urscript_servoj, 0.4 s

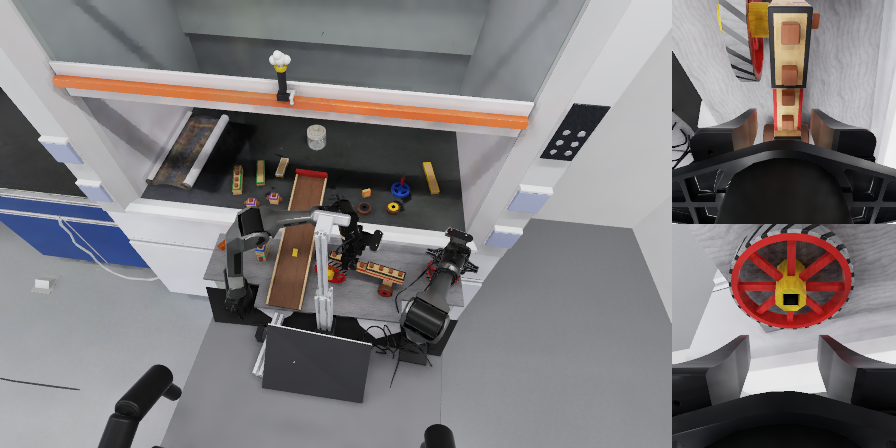R joints -21 56 -30 1 44 -6, 196 -372 43, 41 -15 -90, 28 96 -3, 50. L joints -63 104 -86 -10 68 38, 141 -65 64, -7 -19 -98, 99 -15 -4, 52. Camera -461 -101 1108, 57 10 -82, 17 -98 1
servoj([-0.3603, 0.9818, -0.5210, 0.0246, 0.7656, -0.1120]) # right
rq_move(106) # right
servoj([-1.0964, 1.8227, -1.4961, -0.1734, 1.1921, 0.6641]) # left
rq_move(100) # left

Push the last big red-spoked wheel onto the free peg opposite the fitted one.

servoj([-0.3581, 1.0295, -0.4809, 0.0443, 0.7440, -0.1266]) # right
rq_move(97) # left
